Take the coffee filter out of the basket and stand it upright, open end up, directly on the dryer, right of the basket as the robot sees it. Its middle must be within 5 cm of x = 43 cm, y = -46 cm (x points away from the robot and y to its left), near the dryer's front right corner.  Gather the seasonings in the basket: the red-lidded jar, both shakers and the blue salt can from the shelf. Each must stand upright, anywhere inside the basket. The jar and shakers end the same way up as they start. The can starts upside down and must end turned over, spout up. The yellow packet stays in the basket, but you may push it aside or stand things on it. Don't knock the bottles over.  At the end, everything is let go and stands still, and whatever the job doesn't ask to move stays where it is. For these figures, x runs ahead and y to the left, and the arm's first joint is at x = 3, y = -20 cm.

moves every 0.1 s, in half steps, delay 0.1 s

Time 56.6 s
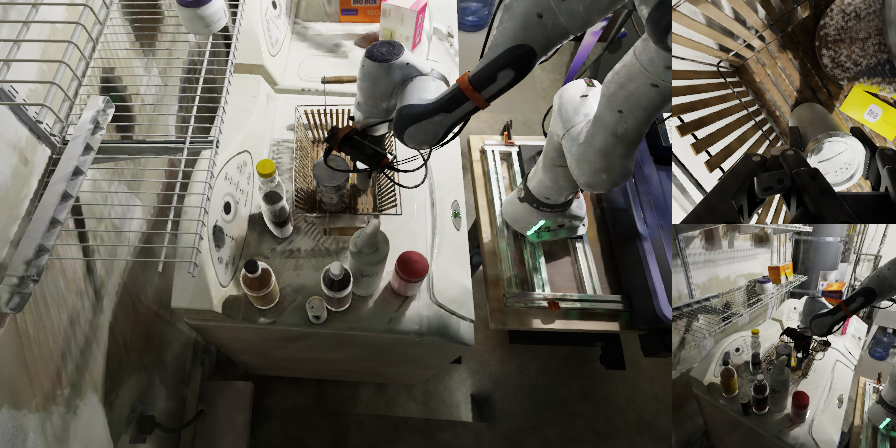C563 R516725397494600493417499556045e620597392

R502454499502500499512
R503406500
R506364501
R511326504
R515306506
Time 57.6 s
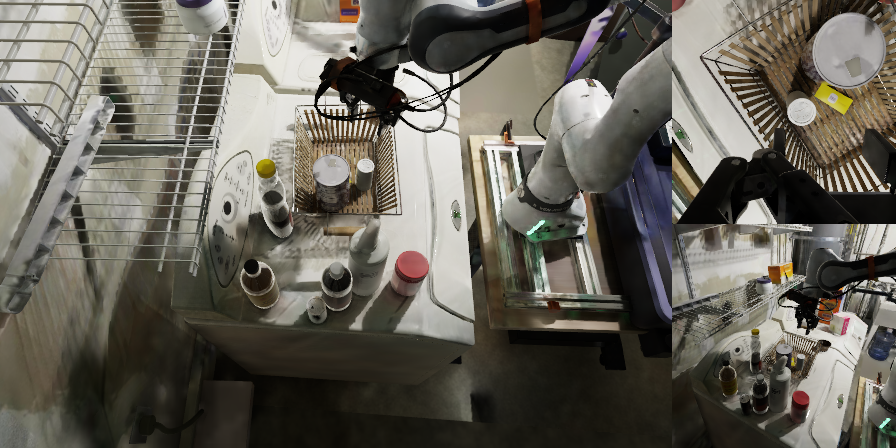C563 R514673393494599490416500554062e635597390

R390444410520510487500
R367486390521512484500
R354510379522512483500
R365516367524512482500
R376512358524512482500
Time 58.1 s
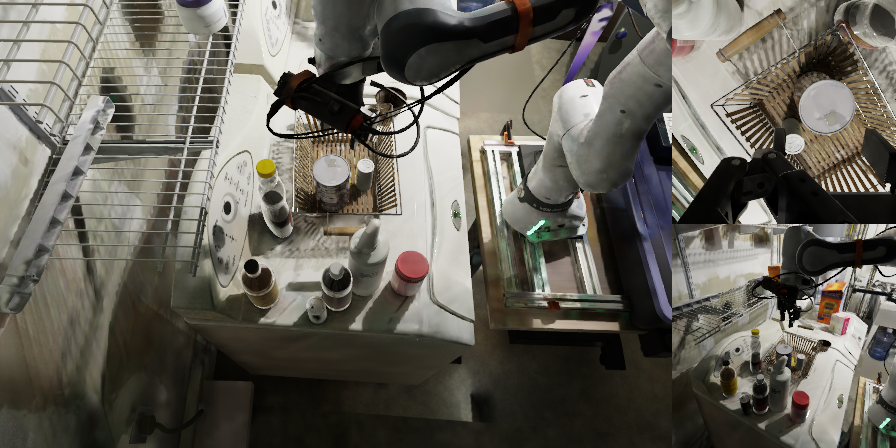C563 R499664373500600499417500556062e619598387

R405506344524514485500
R426500335523514488500
R454498329524514489500
R475498326524514489500
R488516331524514492500
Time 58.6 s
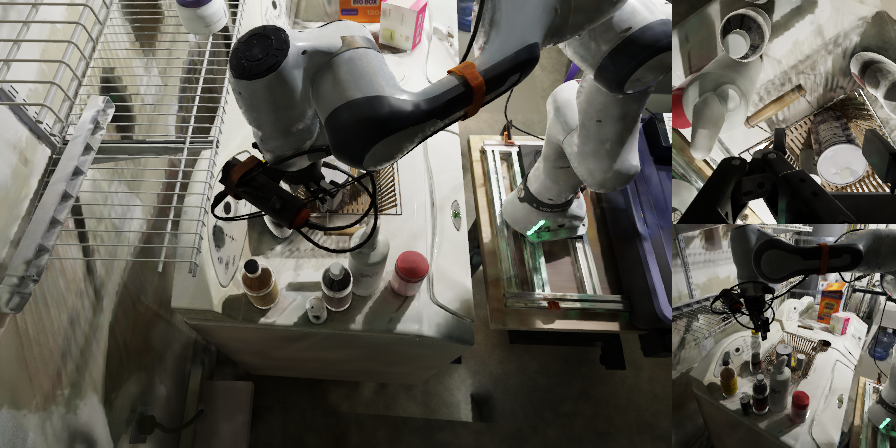C563 R489666338512599510419504559062e591608377

R492536336522514493500
R487586372518512497500
R482628406514510499500
R478656454513510500500e478536454
R475666484509508506500e494518469
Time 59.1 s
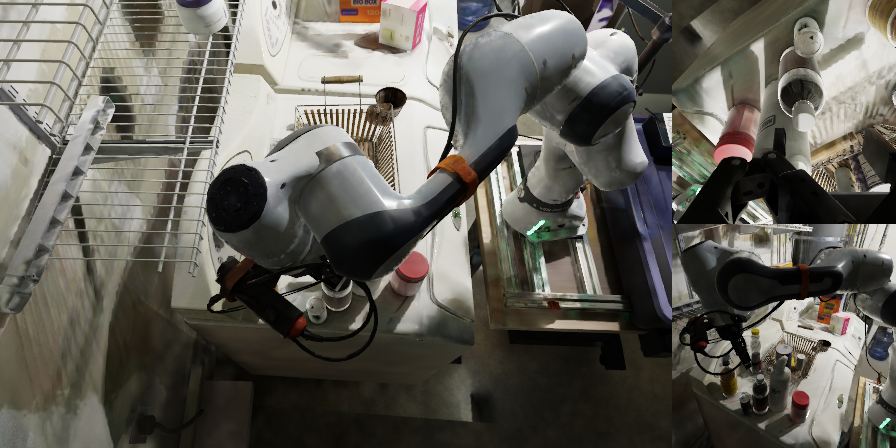C563 R491677314519597517421504562062e579618365

R483636500508508507500
R494604505505506506500
R500556507503506508500
R502524506503506508500
R502506503502506509500
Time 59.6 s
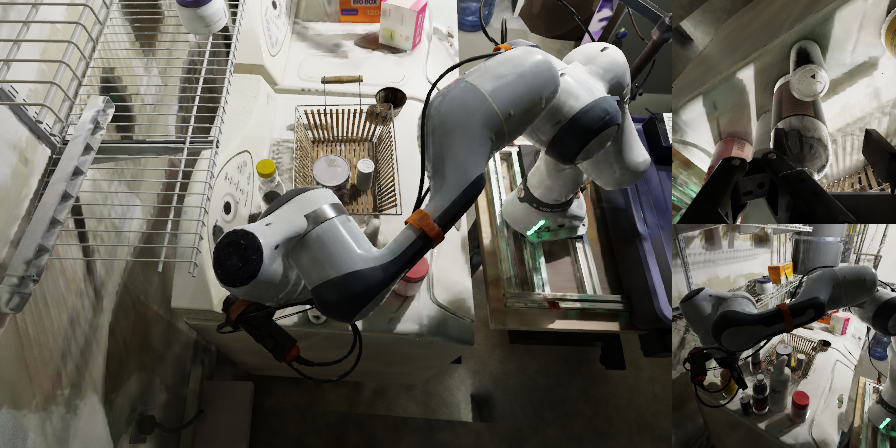C563 R488700313520596520422503562062e576622362

R502502503502506509500
R502502503503506508500
R505502504502506506500
R508504504504504505500
R508504504
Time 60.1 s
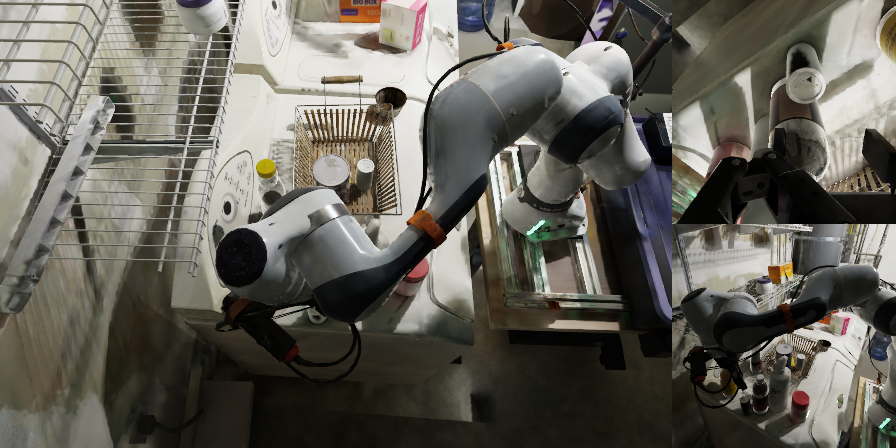C563 R488699313517597520423501564062e577621362

R505506504
R502504503
R500504503
hold
hold
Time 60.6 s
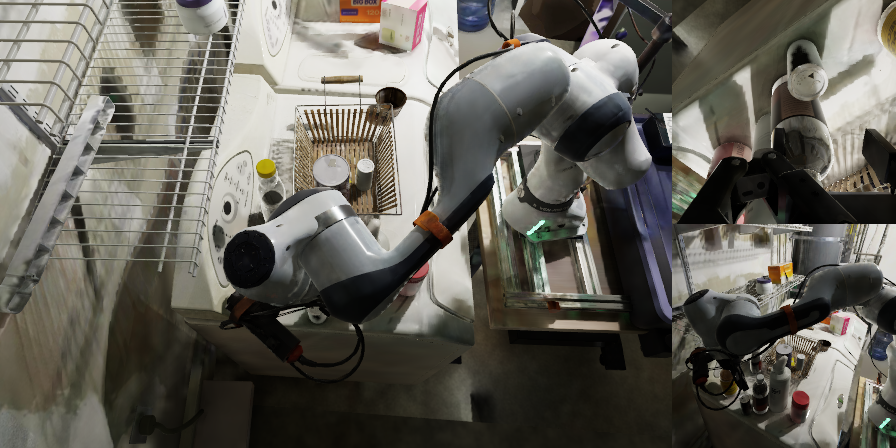C563 R489700313517596521424500564062e579620362

hold
R496498498
R496498498
R496498498
R496498498
R496498498
R496498498
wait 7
R499520498499500498513
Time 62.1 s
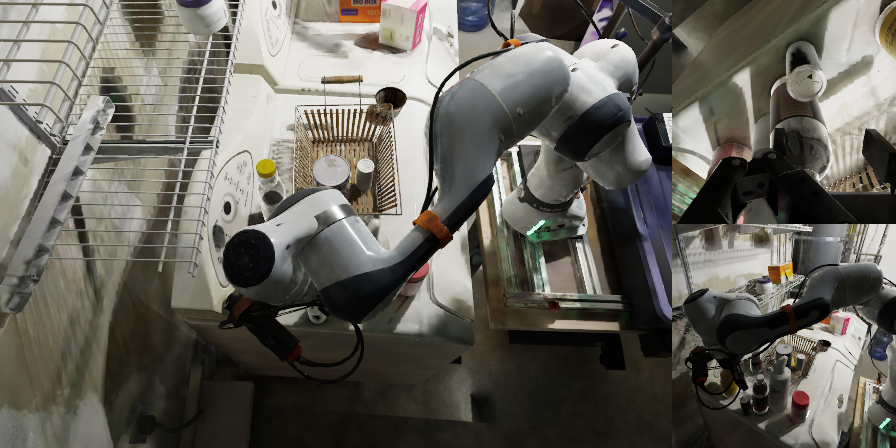C563 R488699313516597520424499564062e579620362

R499536496499500498513
R497560492499500498510
R494582489
R497596492e499514476
R500600497e502512473
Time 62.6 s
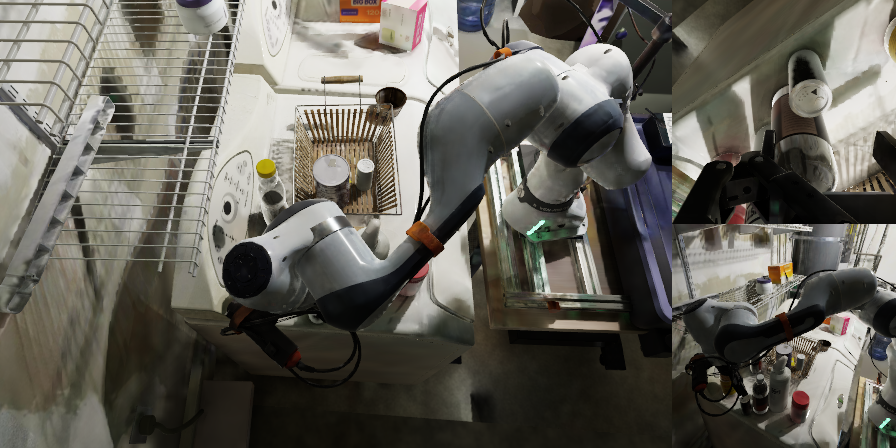C563 R487709312518596521423500564075e577623360

R504590499
R507576500
R508558501
R508544504
R506530505e518494481
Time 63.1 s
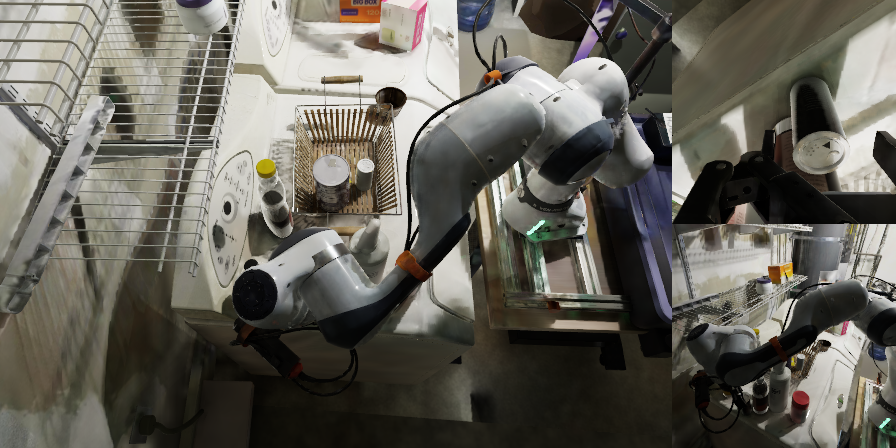C563 R487724311517596522423499564075e575627356

R508522504e523492478
R507514502
R508510501
R507506502
R506504505
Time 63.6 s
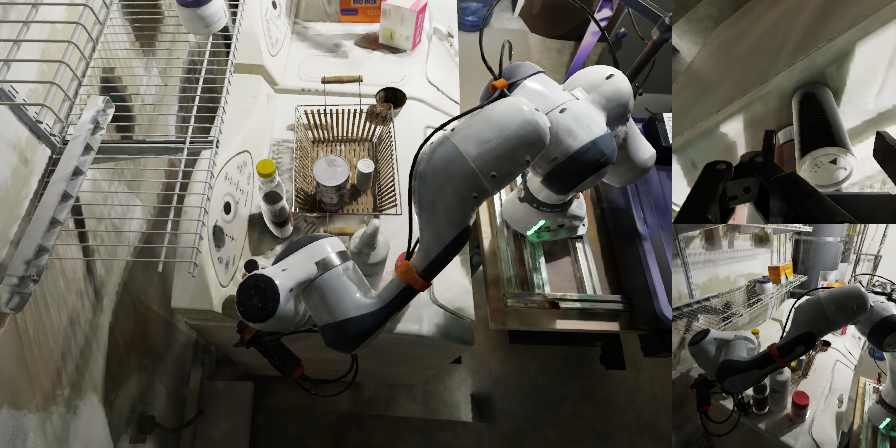C563 R488726311517596522423499564075e577627353

R505504506496500501460e521490484
R506502505496500501460e524490482
R506502505496500501460
R508500501498500501460
R507498502498500501460
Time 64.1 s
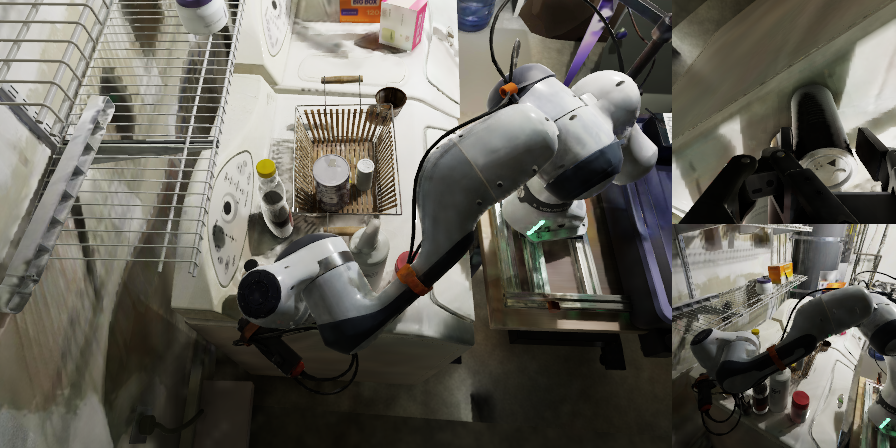C563 R488727311517596521423500564043e579627351

R505494504499500498460
R505476504499500498461
R505460504499500498461
R507426502500500500461
R511398502
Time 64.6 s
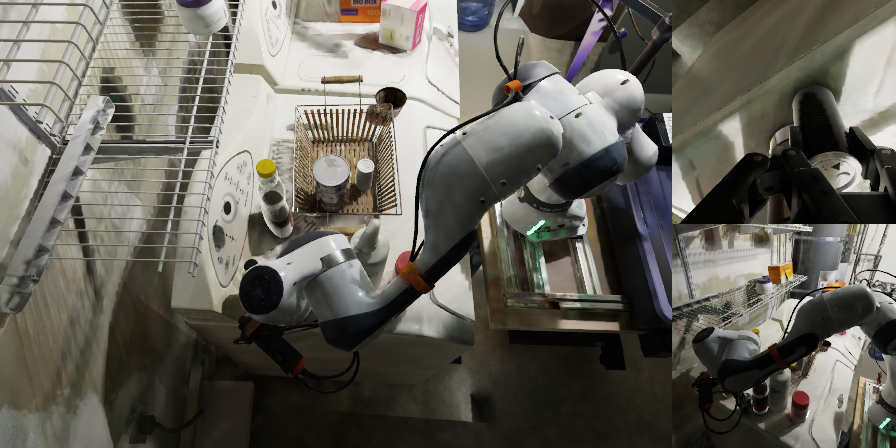C563 R488724312516597520423500564040e581625351

R510390500e524480499
R506394501e520488493
R500428497
R499462496
R498488494
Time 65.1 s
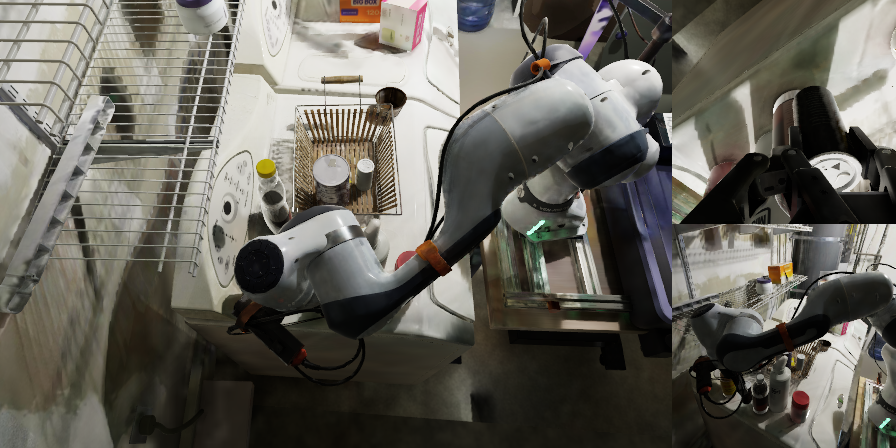C563 R489708312515597518423500564040e584620352

R498498497
R496498495
R495498496
R494498495
R492498496
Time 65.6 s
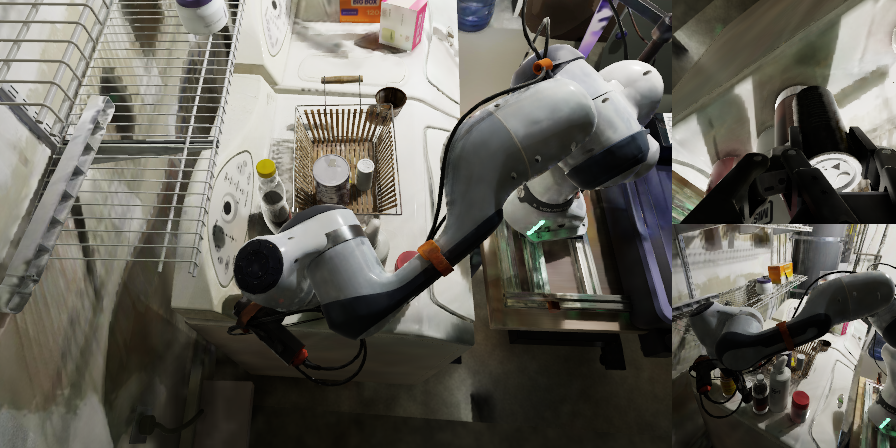C563 R490707312517597519423500564040e584621352

R492498496
R493498498
R496498498
hold
hold
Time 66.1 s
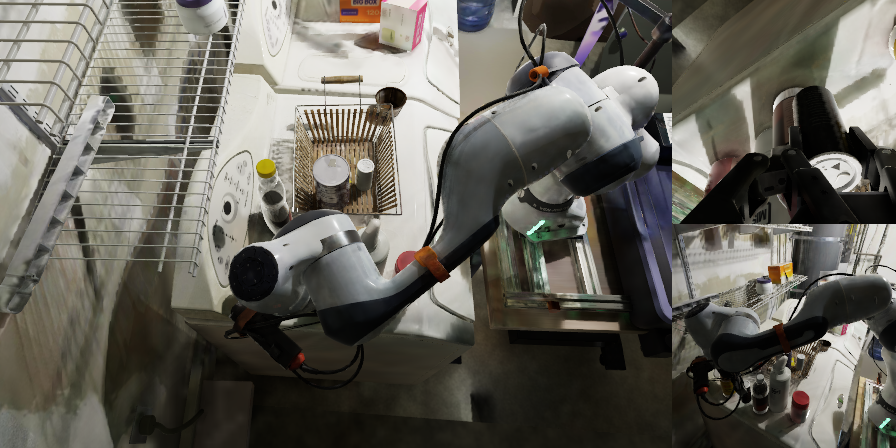C563 R488707312516596521423499564040e583622351

hold
hold
R503478500
R503454500
R501406502
R501364502
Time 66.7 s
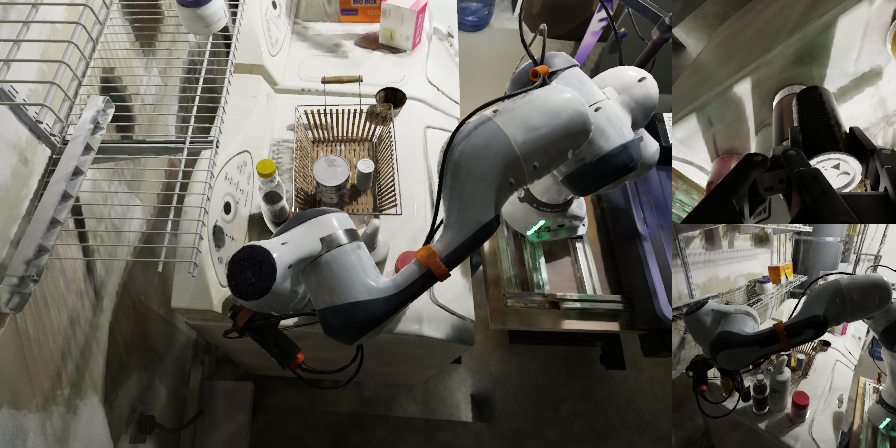C563 R488705312517596521423500564040e583622351

R502330506498498501490
R501312514498496501490
R498330554498478501490
R496356591498462501490
R495410639501442502490e557430560
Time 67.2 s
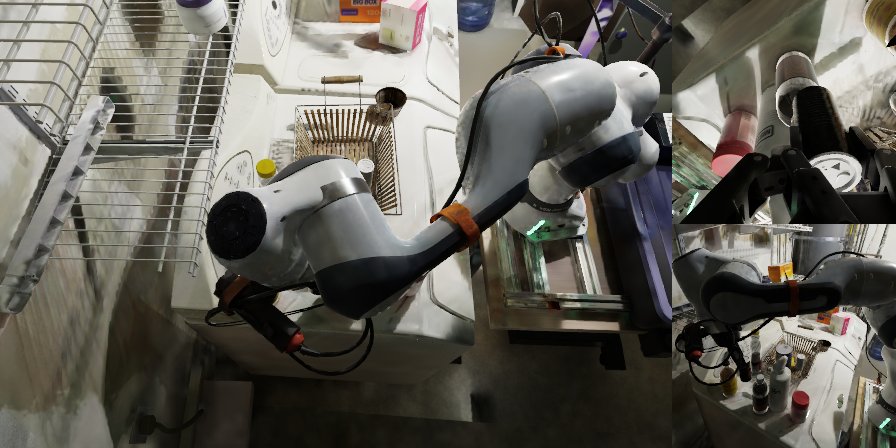C563 R489672315516597520418501558040e585619355

R501450674503430500490e583410583
R512484692503422500490
R522506696500418500490
R534514695500414500490
R542518692497412500490
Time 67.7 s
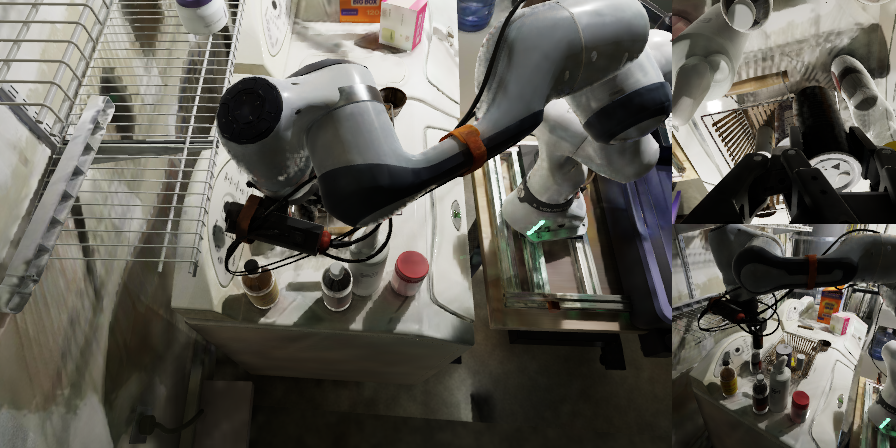C563 R485664349505596527402500517040e595608369

R544518688496410501490
R541518684496408501490
R539518681497408502490
R535516676497408502490
R533516673496408505490
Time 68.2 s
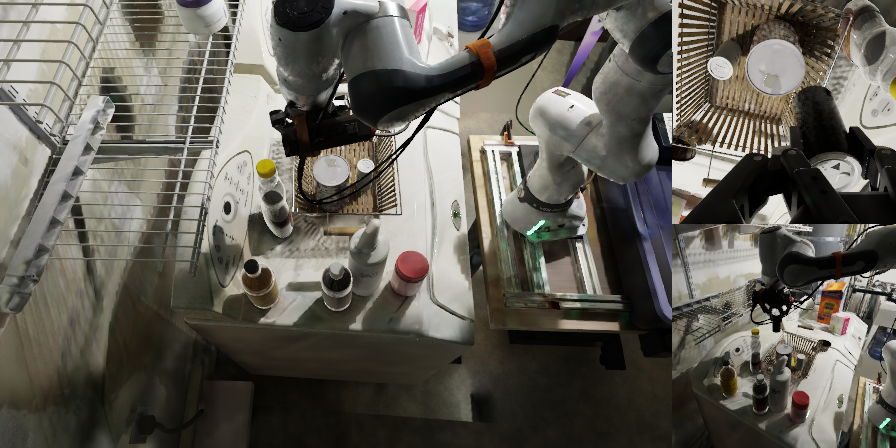C563 R488664387494597525406503466040e610599388

R529516671496406505490
R525534656499412506490
R521552642499418506490
R517584600502436506490e547502542
R511606564502450506490e527502522
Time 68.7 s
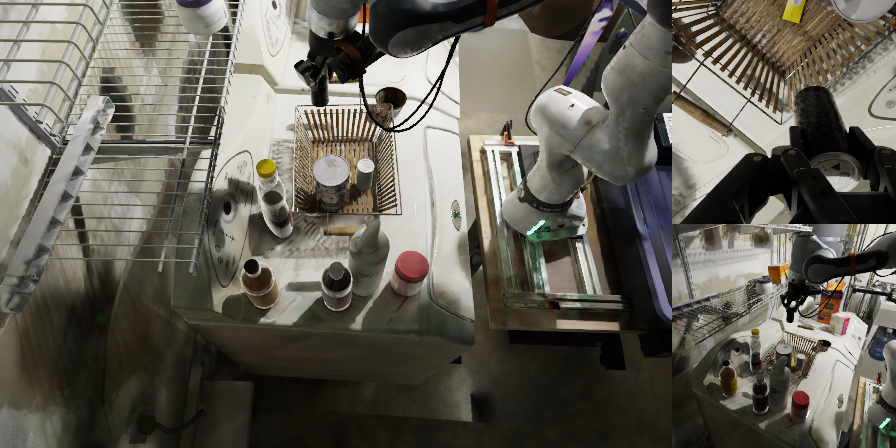C563 R491669420483597516432500426040e621598402

R505626524504466505490
R500636497502478506490
R498640487501486504490
R496640485501490504490
R496640488501492504490
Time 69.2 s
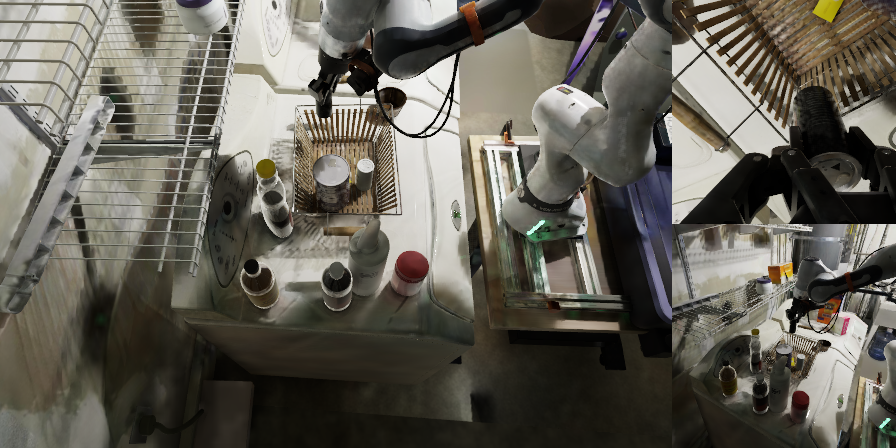C563 R493689424480597515441500419040e621598402

R496638488502492503490
R496636488502494503490
R496636488502494503490
R494616489502494503490
R496598491502494503490
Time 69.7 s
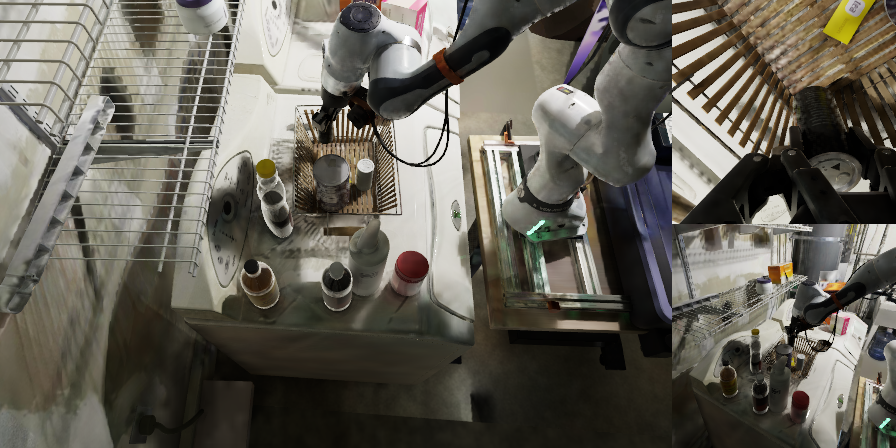C563 R493716424480597514442500419040e609599395

R494570492502494503490
R496550491502492503490
R497530490501492504490
R498516487501492504490
R501508484500494503490
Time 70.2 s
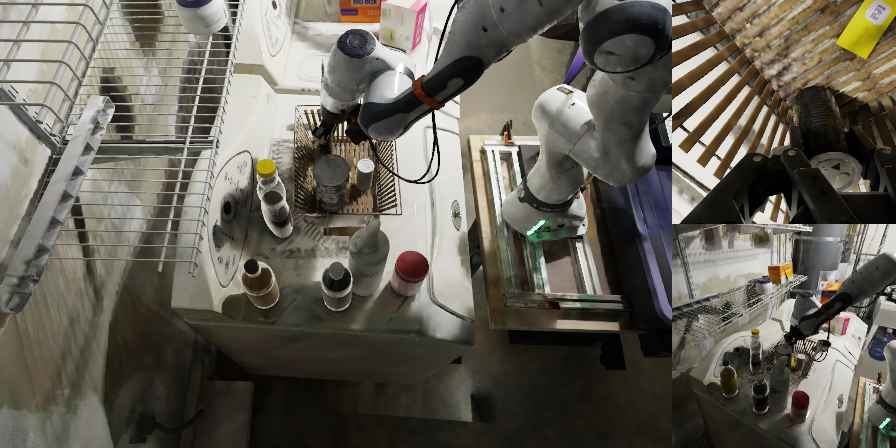C563 R492725425480597516442501419040e601601389

R501506484498494504490
R501506484498494504490
R501506484498494504490
R502506483500494503490
R503504488
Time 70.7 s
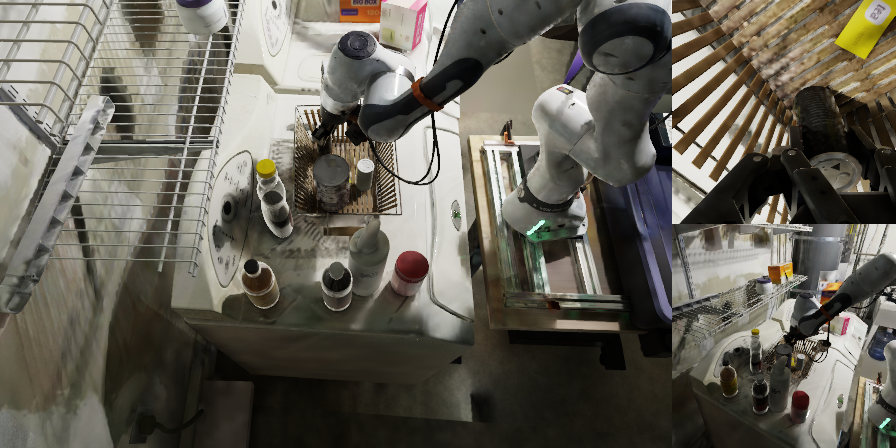C563 R492725424479597515443501418040e601601388

R504500492
R503498498
R504498499
R504498499
R503498500
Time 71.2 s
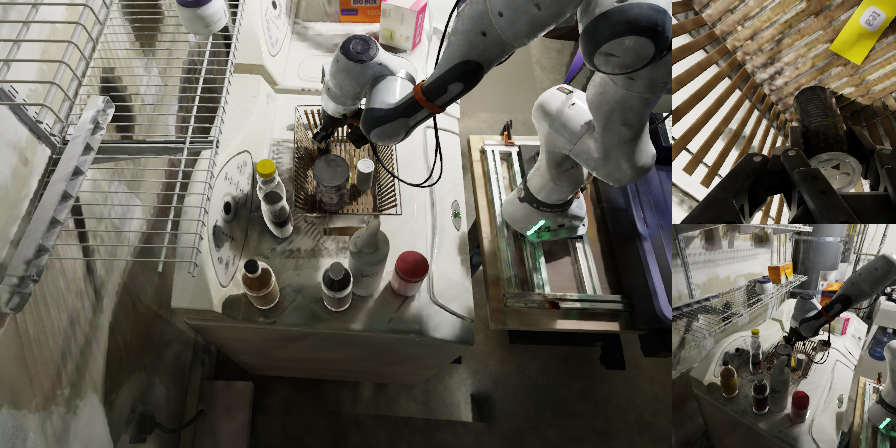C563 R492726423478597515444500417040e601601388

hold
hold
hold
hold
hold
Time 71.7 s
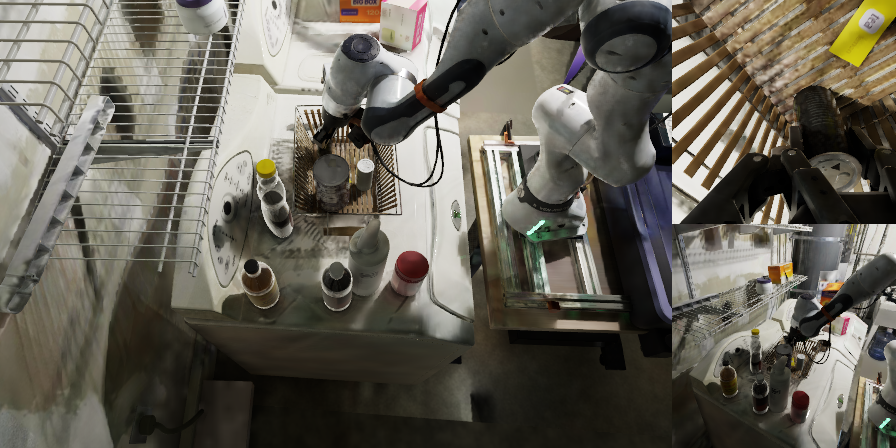C563 R492726423478597514444500417040e602601389

R500498500500500500522
R500498500500500500522
R500476500500500500522
R500454500500500500514
R501406502500502500505
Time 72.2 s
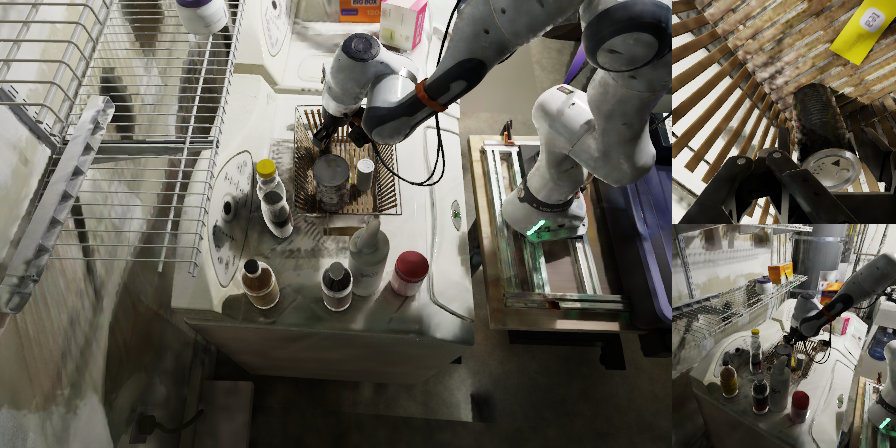C563 R492724423477596515446500416062e605601391

R503364500
R504328502496506498500
R506308498494506499500
R506302495494506499500
R506306491496506498500
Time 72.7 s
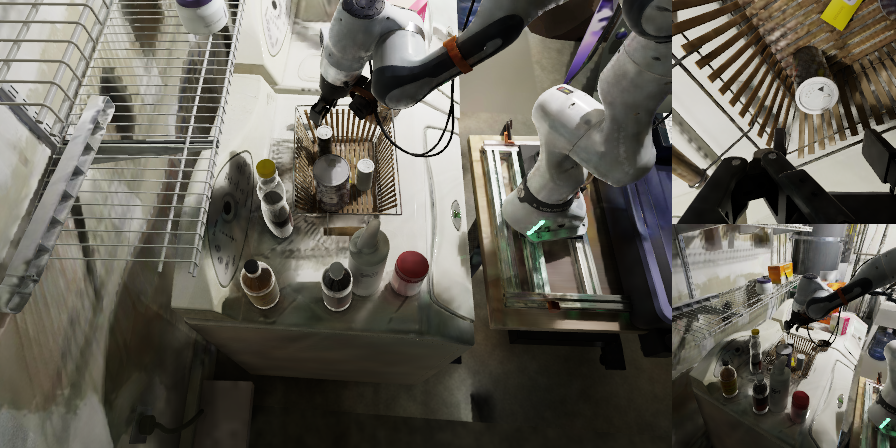C563 R492695424477596515447500415061e618598401

R511312484498508497500
R513318480500508497500
R541346454501506494528
R568374431501506494528e560504510
R602424403500506493524e583510517
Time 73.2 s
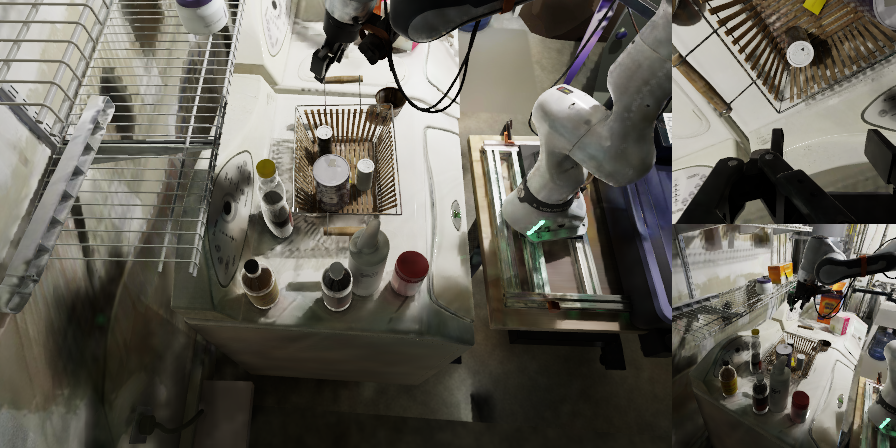C563 R497662420477596513446498416073e633599408

R626464388500506493515
R638496374500506493507
R644516369498506494500
R637522357497504492500
R628522351495504494500
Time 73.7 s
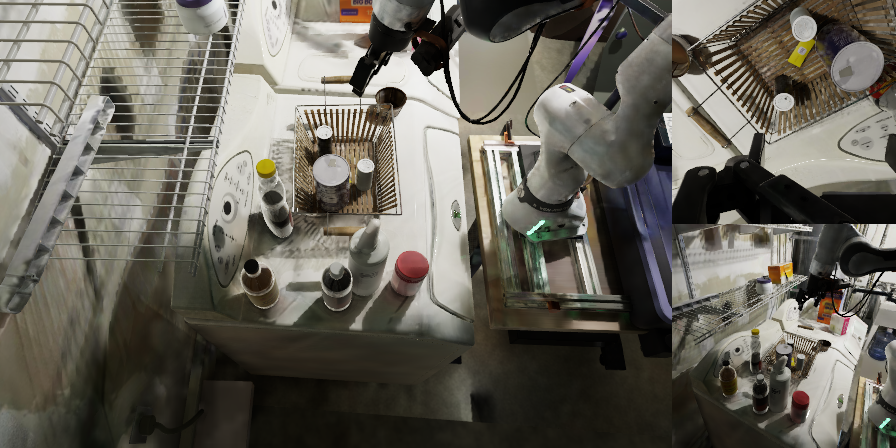C563 R519654397479597513446500416088e648602412

R606522338495504494500
R589524323494504492500
R566524308493504490500e484486472
R546524302492506489500e459474456
R530524300492506486500
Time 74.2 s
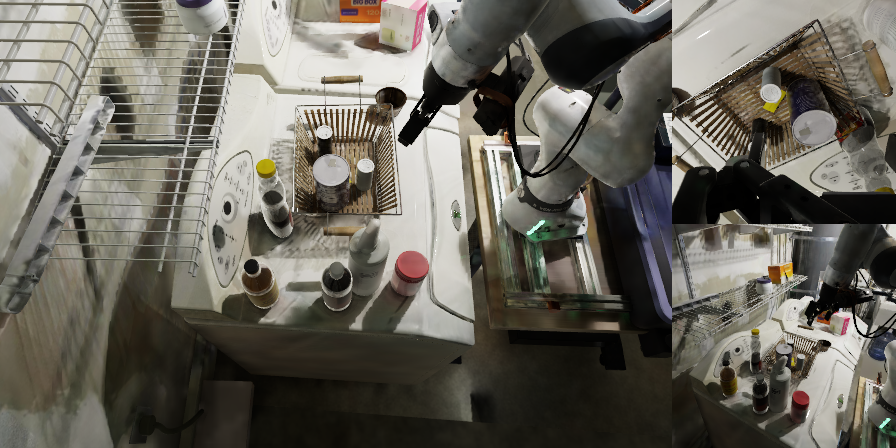C563 R535654367478597513446499416088e655604412

R514526299494506485500
R501550309494506485500
R495574316494506485500
R491624359493506488500
R491662399493506488500
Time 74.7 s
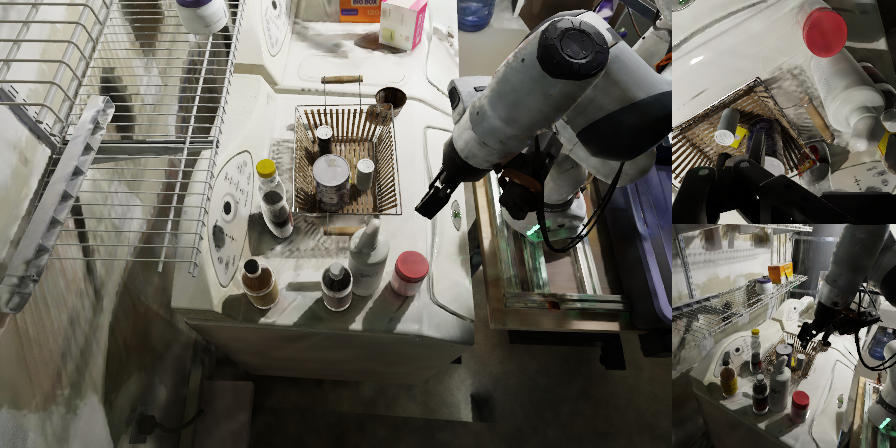C563 R539660340480597512446499416088e648600404

R494680439494506489500
R504686465494506489500
R509650478494506492500
R509616486495506494500
R506570488496506495500
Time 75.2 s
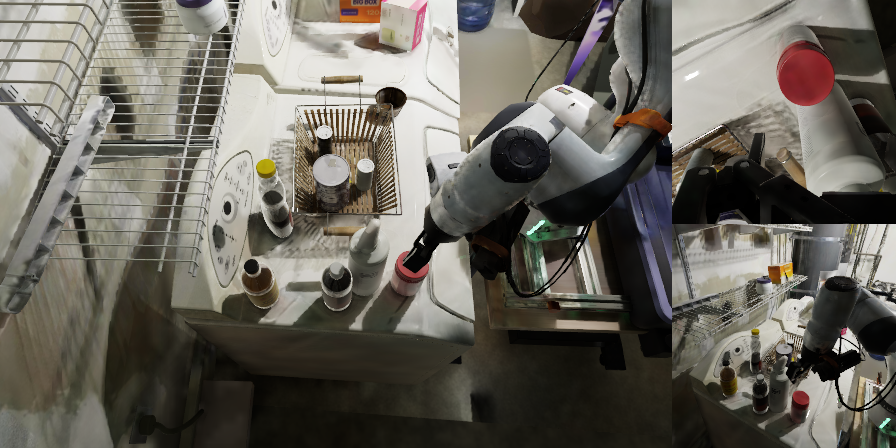C563 R537688331483598511446501416088e640597398

R503540490495506496500
R500522490495506496500
R498516491496506495500
R501516492496506495500
R501516492496506495500e492498486
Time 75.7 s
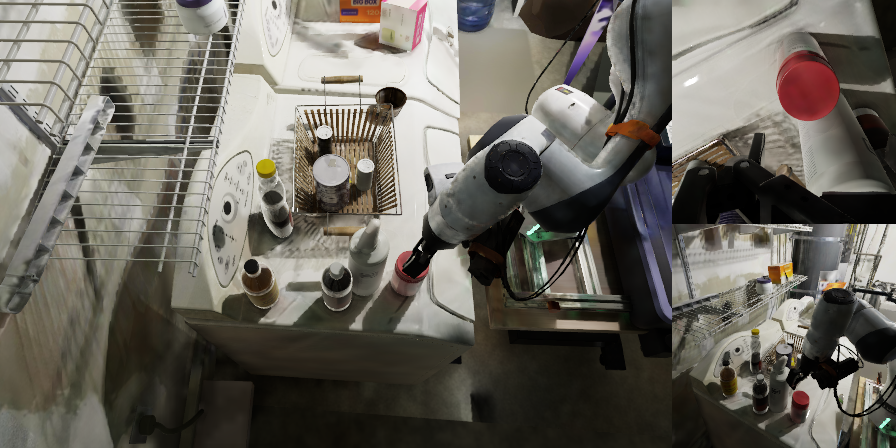C563 R538693331483598511446500416088e639597397

R501516492496504495500
R502514489498504497500
R503510490
R504504492
R504500495
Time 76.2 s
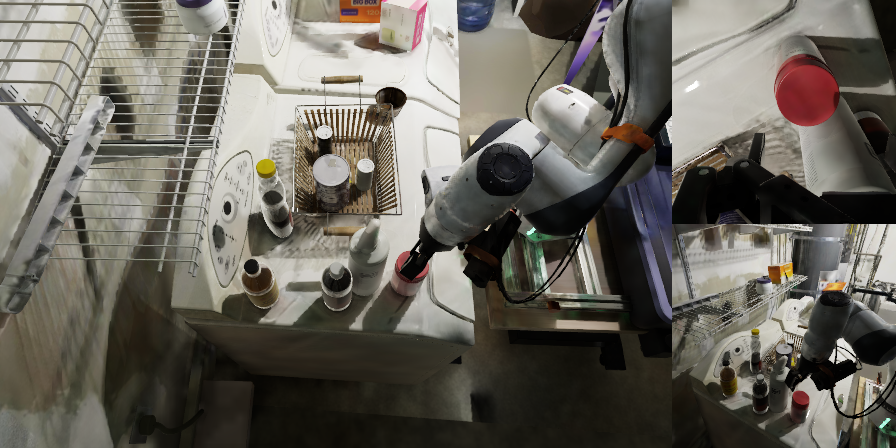C563 R538695330485598510444500417088e638597396

R500496497
R500496500
R498496501
R498496501
R498496501
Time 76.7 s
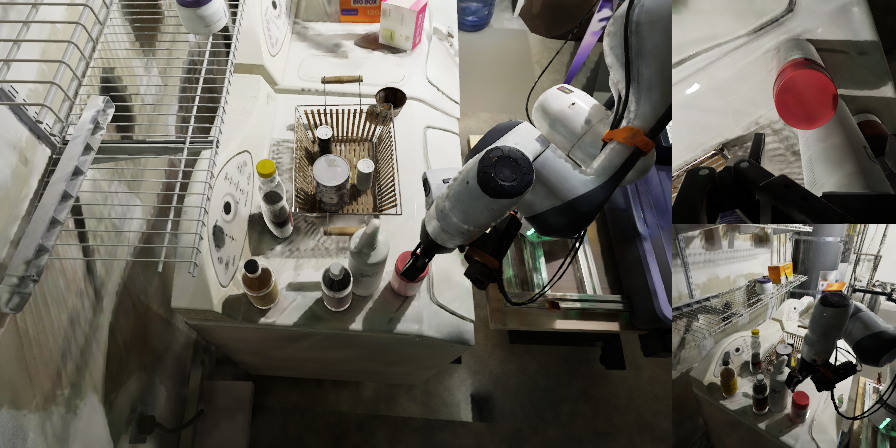C563 R538695330485598510444500417088e638597395

R500496500
R500496500
R500496500
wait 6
R502516503
R504532505
R505562506
R505586506
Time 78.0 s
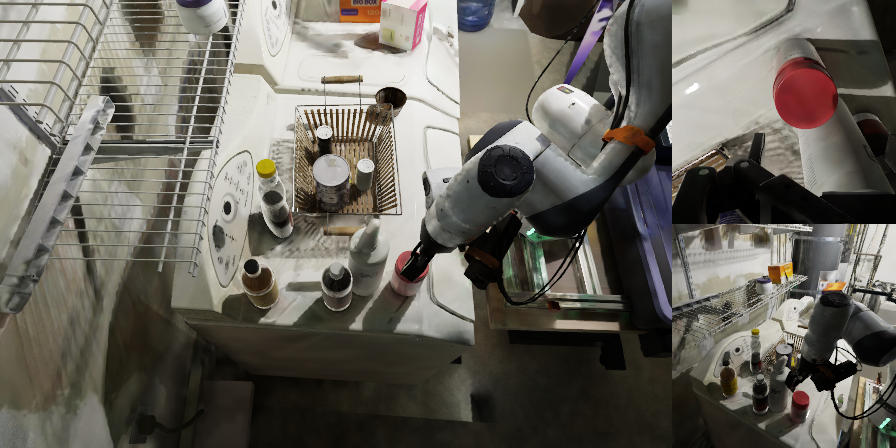C563 R538697330485598510444500417088e637597395

R503602508
R500608507
R498598507
R495588506
R495570506
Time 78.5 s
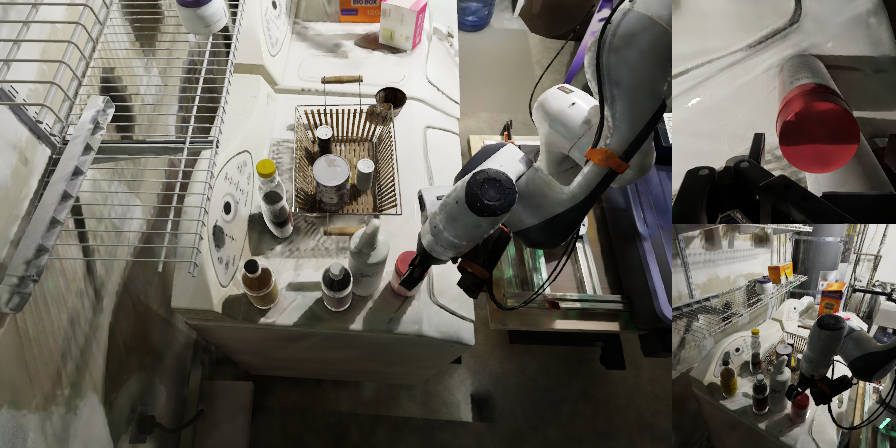C563 R539712330487599509444500417088e633596392

R495558506
R495542506
R495532506
R495524506
R496518505
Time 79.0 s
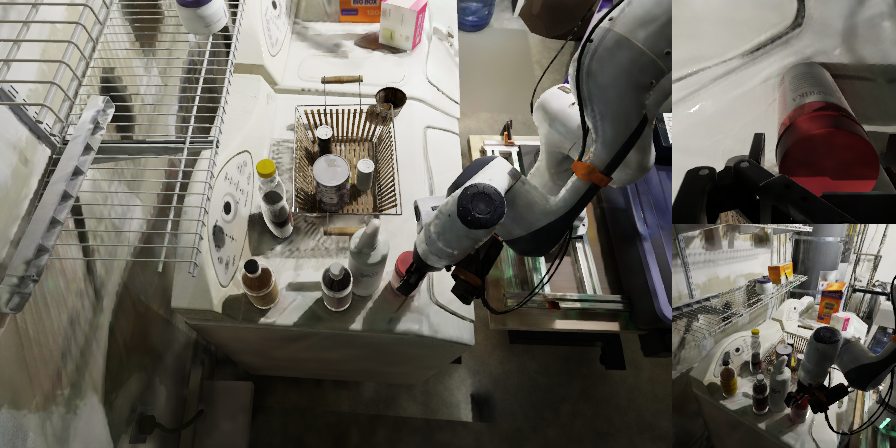C563 R539719330487599509444500417088e629596389

R498516507
R498514507
R498512507502498503460
R498510507502498503460
R498510507502498503460
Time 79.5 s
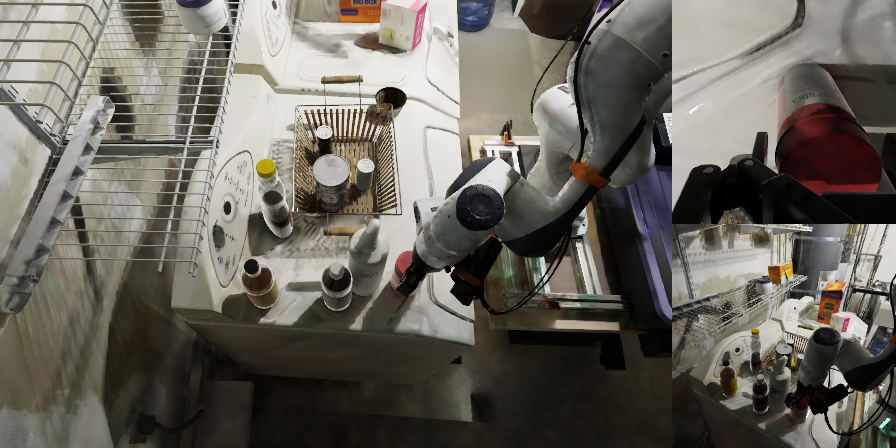C563 R539720330487599509444500417075e628596388

R498510507501500502460
R500510503501500502460
R501510504500500500460
R501492504500500500460
R504474505
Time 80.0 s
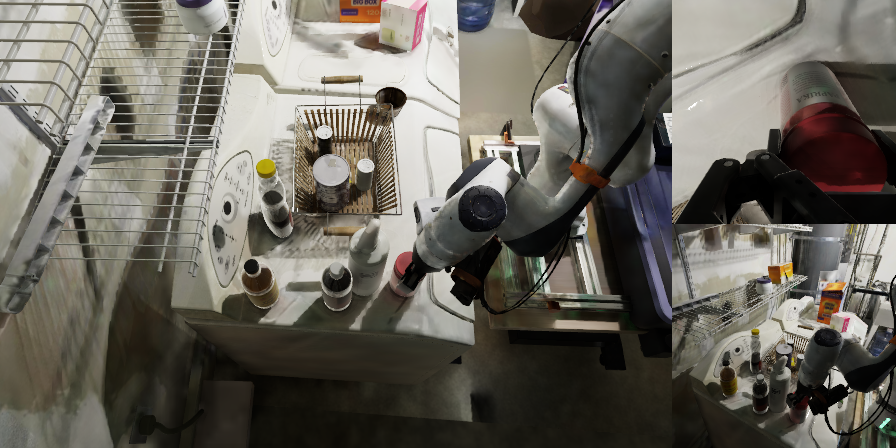C563 R539720331485598510444500417068e629596389

R504438505
R504402505
R502382503
R504376499
R509406496
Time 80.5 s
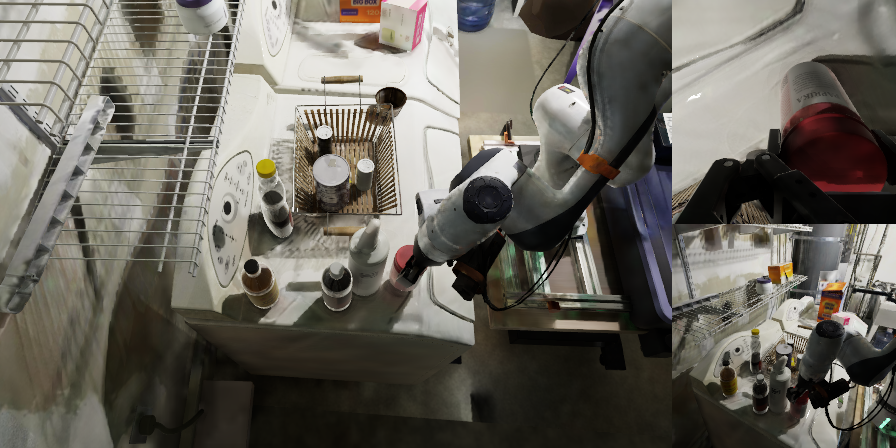C563 R537710332484598511443500418068e633596391

R514440492498496494490
R516466491498494494490
R514478489497494492490
R513480488497494492490
R512480489497496492490
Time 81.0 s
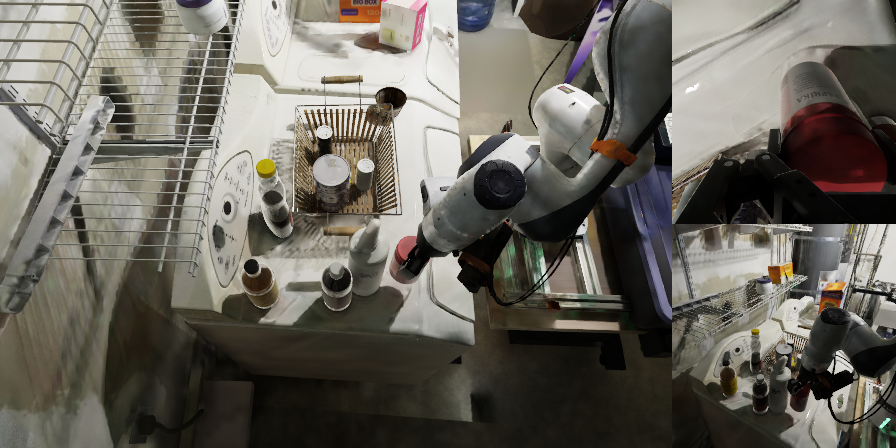C563 R537705332483598511443499418068e636597394

R510480490498496494490
R505482494
R503488498
R500496500
hold
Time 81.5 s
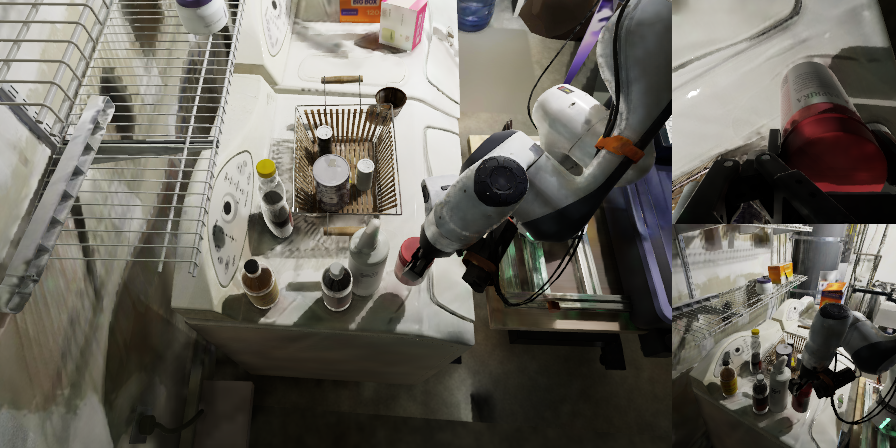C563 R539702331485598510445500417068e637597394

R498504504
R500504503
R498504501
hold
hold
